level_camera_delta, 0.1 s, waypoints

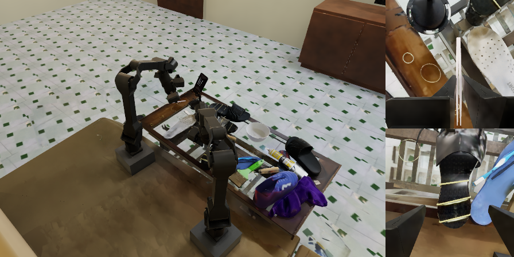R 79 853 792, 17 96 24, 83 -1 -56, 79. L -92 854 1151, 32 95 6, 25 -2 -97, 6. Camera 955, 0 68 73, 100 0 0

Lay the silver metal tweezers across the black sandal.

R504498501500499500499 L500499500500500499494
